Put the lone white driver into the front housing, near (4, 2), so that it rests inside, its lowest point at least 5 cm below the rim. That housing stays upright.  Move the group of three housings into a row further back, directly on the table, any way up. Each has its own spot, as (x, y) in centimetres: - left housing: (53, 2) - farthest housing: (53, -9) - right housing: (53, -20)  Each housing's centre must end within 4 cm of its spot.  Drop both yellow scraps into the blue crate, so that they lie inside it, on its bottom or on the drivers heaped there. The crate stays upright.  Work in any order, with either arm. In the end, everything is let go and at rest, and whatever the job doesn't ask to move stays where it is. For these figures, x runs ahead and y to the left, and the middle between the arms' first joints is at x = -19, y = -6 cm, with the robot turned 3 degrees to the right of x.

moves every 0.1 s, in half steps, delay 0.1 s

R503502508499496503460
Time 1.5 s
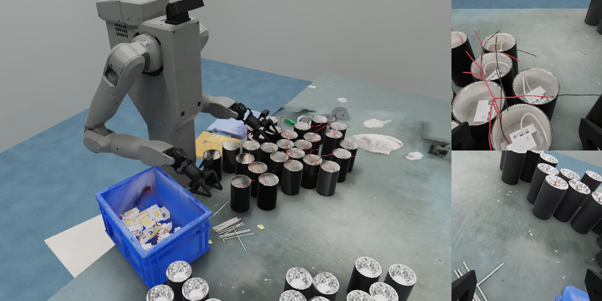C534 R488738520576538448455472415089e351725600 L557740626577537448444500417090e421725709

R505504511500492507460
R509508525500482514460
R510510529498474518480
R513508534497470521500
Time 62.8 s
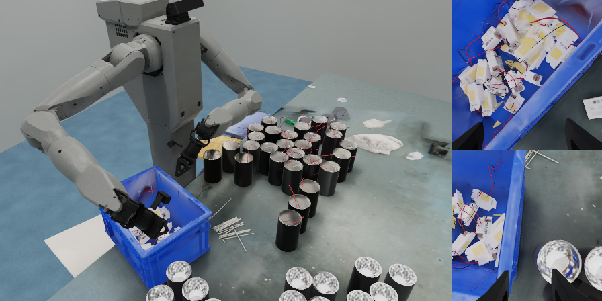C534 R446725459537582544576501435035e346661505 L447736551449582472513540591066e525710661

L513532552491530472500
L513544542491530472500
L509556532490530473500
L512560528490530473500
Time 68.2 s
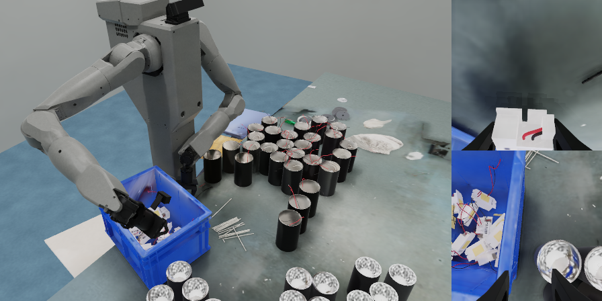C534 R446725459537582544576501435035e346661505 L449796574499594465598507516045e503726687

L506474513
L504492509
L502502506
L503502505
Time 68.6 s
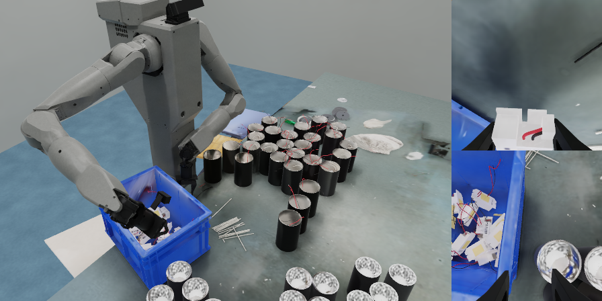C534 R446725459537582544576501435035e346661505 L450792576499594465598507516045e504726688

L503502505
L503502505
L502502503
hold
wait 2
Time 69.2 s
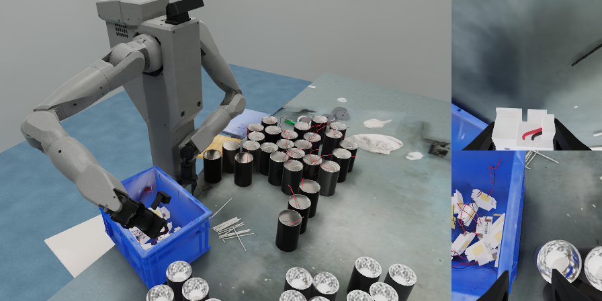C534 R446725459537582544576501435035e346661505 L450793576499594465598507517045e503726689

L506486498502496503490
L512472499504490507490
L526442495508482512490
L533422495511476517490e519490497
L537408495513472520490e529486490
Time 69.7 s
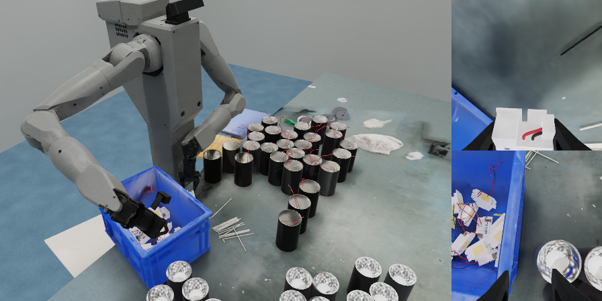C534 R446725459537582544576501435035e346661505 L454784577495596472595513529045e504725689

L546402489512470518490
L556398482512464518490
L546400489513466520490
L534408497514468522490e539480479
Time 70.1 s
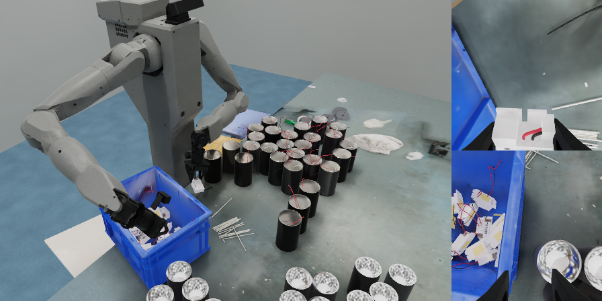C534 R446725459537582544576501435035e346661505 L463765576486597482584521550045e508723687

L535412498513468520490e551472476
L543434515514468517490
L547456531516466516490
L533484557518466519490e540470550
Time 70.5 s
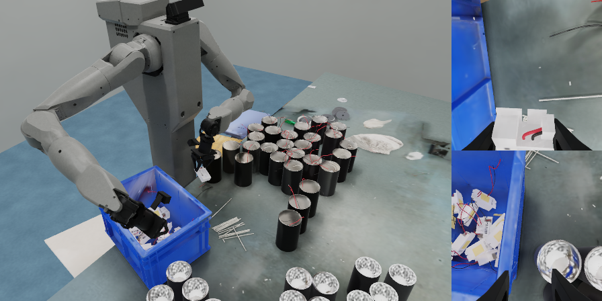C534 R446725459537582544576501435035e346661505 L471750578476596487568527568045e515719688

L519498572519466521490e543464565
L527500573519466518490
L540492564518464517490
L533494564518466519490e525464574
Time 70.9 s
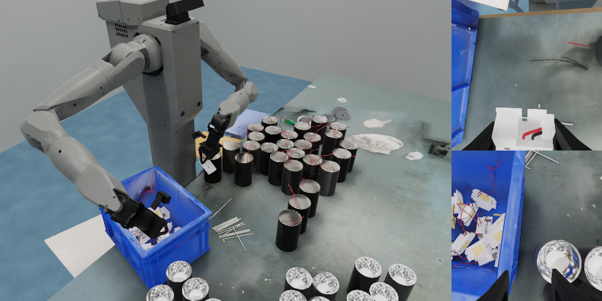C534 R446725459537582544576501435035e346661505 L475749591464593493548525584045e521714700

L522500572519466521490e526458579
L527500573519466518490
L535494568518466517490
L530494567518466519490
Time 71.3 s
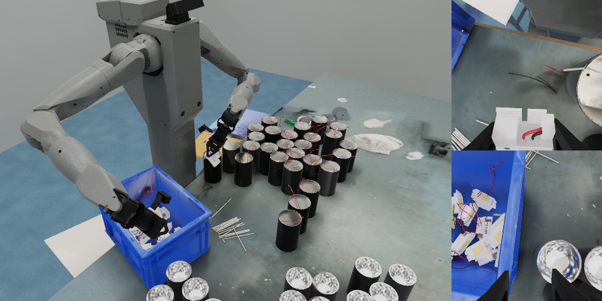C534 R446725459537582544576501435035e346661505 L479748604452588495526520594045e524707714

L523500574519466521490e506452585
L523502571519466518490e505450583
L528500563517470515490
L523498542512476511490
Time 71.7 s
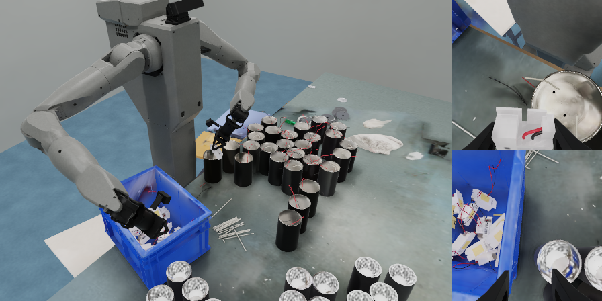C534 R446725459537582544576501435035e346661505 L483747618441581493504511599045e524699728

L512500536511480509490
L510500529510484508490
L508498526508486509490
L513500523508486504490
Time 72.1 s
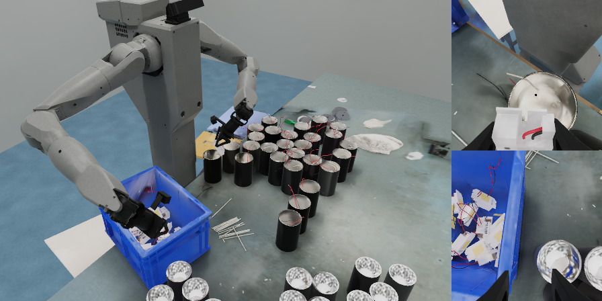C534 R446725459537582544576501435035e346661505 L484747624436577492495506600045e524695735

L512502518507488503490
L506500513505490504490
L504498509505490504490
L508500512505490504490
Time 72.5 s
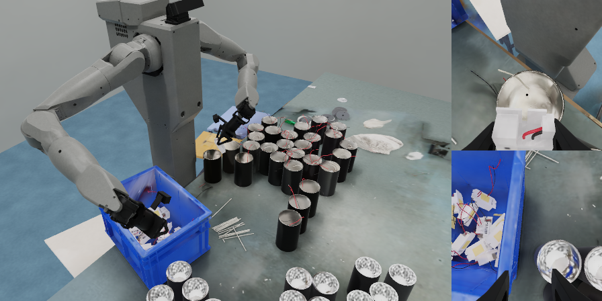C534 R446725459537582544576501435035e346661505 L486746627435575491489502599045e523692739

L509500513507490503490
L508502512506492501490
L505502504503494501490
hold
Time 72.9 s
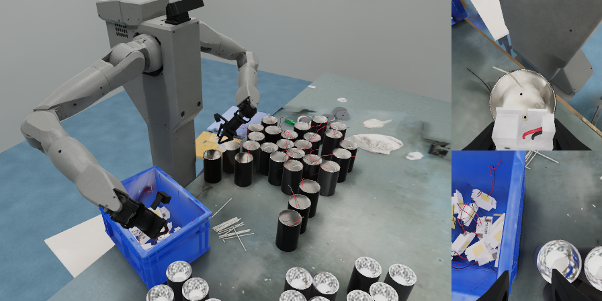C534 R446725459537582544576501435035e346661505 L486746629433574490486500599045e523690741

hold
hold
hold
hold
hold
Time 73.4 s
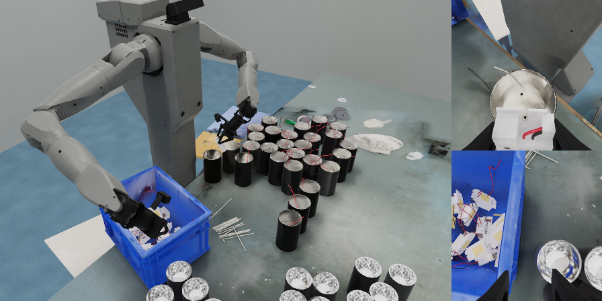C534 R446725459537582544576501435035e346661505 L487746629434574490485500599045e523690741

hold
L489502498
L478506496
L457510490
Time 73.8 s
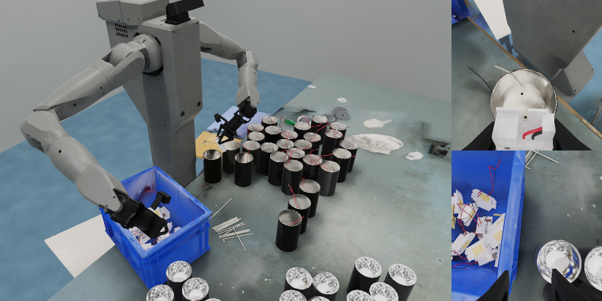C534 R446725459537582544576501435035e346661505 L486747628434574489483499599045e522691741

L441514487
L438518483
L450524485
L477536491
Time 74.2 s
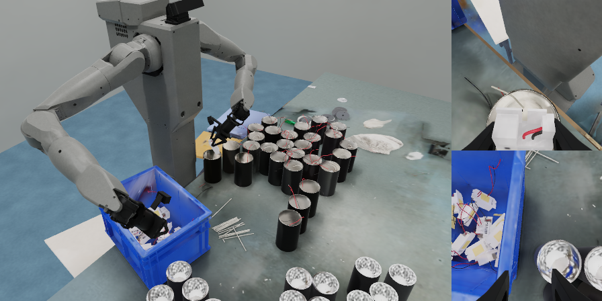C534 R446725459537582544576501435035e346661505 L476750627434574490484499599045e520695740

L491544494
L499550498
L494544499
L492528498
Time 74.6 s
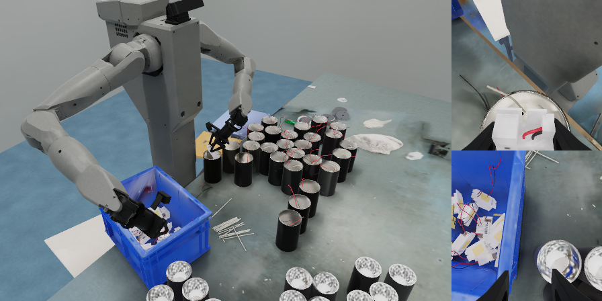C534 R446725459537582544576501435035e346661505 L476759626434575489482498598045e518697738

L493522497
L495522496
L495522496
L493520497
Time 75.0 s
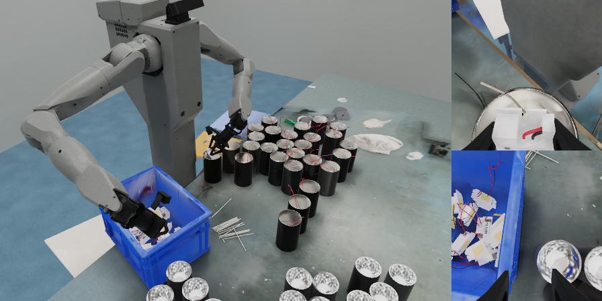C534 R446725459537582544576501435035e346661505 L476763626434575489482498598045e517699738

L493514497
L493512497
L493514497
L493516497
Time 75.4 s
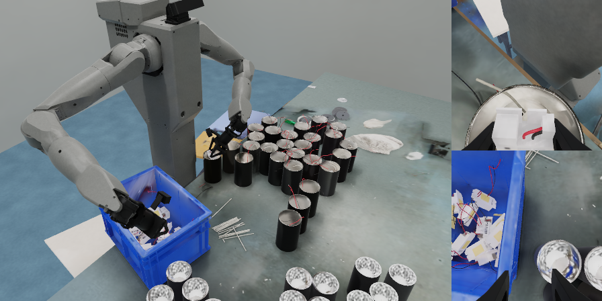C534 R446725459537582544576501435035e346661505 L476766626434575489482498598045e516700737

L493510497498504501514
L493502497498504501512
L493500497497504499511
L495498496
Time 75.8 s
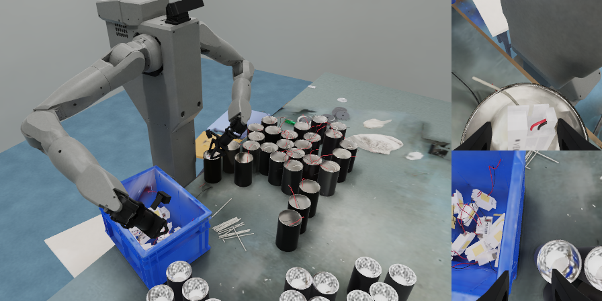C534 R446725459537582544576501435035e346661505 L476767626434574490482498598055e516700737

L496500498
L494500499
L494498499
L497500499
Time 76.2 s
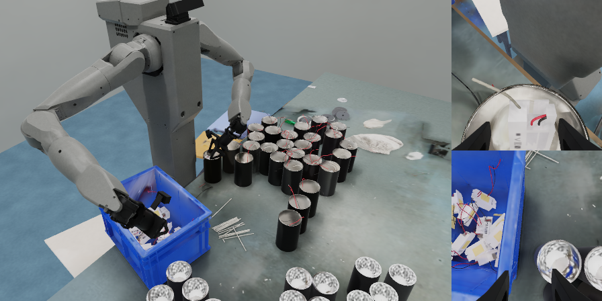C534 R446725459537582544576501435035e346661505 L476768626434575490483499599055e516700737

hold
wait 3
L503488501
L507478500
L514454503
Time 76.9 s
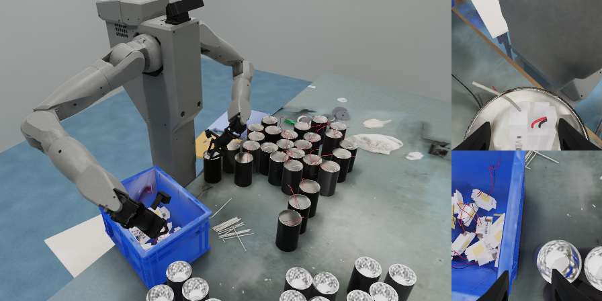C534 R446725459537582544576501435035e346661505 L474766626434574490485500599055e517700737

L525434505
L536420507
L538416506
L532420508
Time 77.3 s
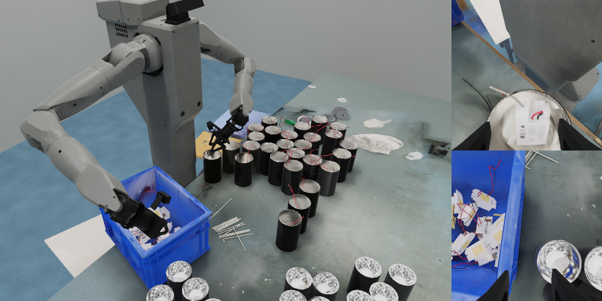C534 R446725459537582544576501435035e346661505 L479752626433574490485501599055e520695739

L529424507
L524446508
L519464507
L511484505
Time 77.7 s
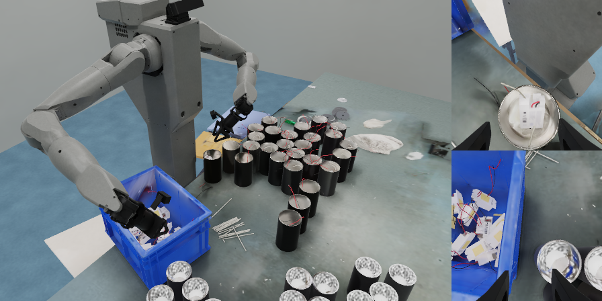C534 R446725459537582544576501435035e346661505 L483740626434574489485502599055e523691740

L505496504
L502498503
L502498503
L502498503
L504500502
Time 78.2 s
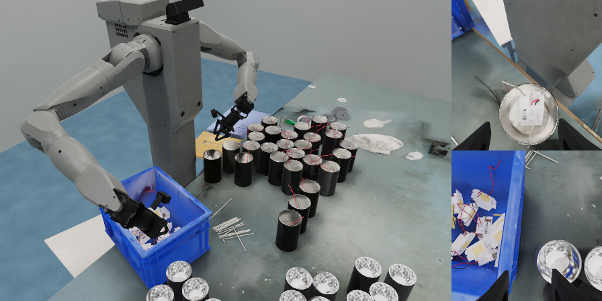C534 R446725459537582544576501435035e346661505 L483739626434574489485501599055e524690740

L504500502
hold
hold
hold
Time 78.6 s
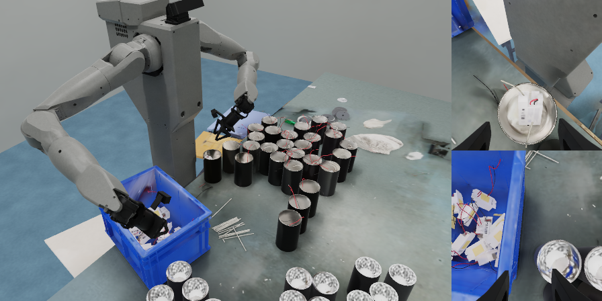C534 R446725459537582544576501435035e346661505 L483739627434574489484500599055e524690740

hold
hold
hold
hold
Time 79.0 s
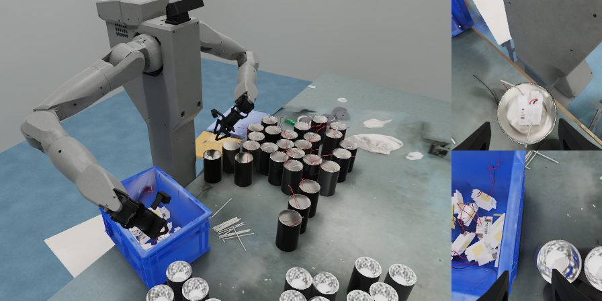C534 R446725459537582544576501435035e346661505 L483739627434574489484500599055e524690740

hold
hold
hold
hold
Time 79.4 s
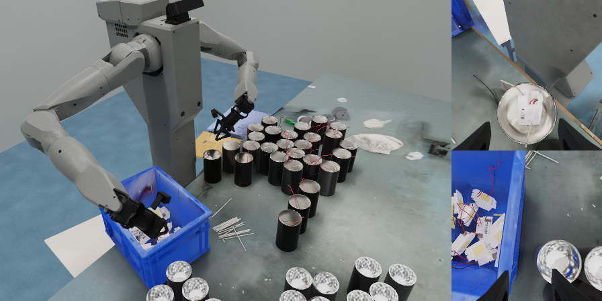C534 R446725459537582544576501435035e346661505 L483739627434574489484500599055e524690740

hold
hold
hold
hold
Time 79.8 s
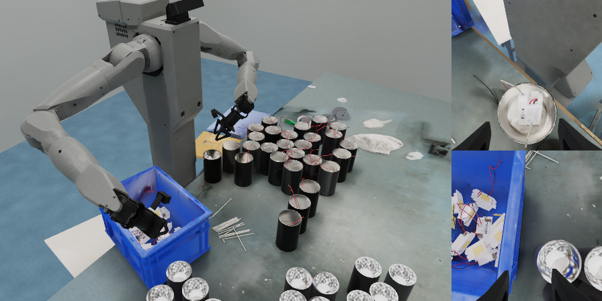C534 R446725459537582544576501435035e346661505 L483739627434574489484500599055e524690740

done
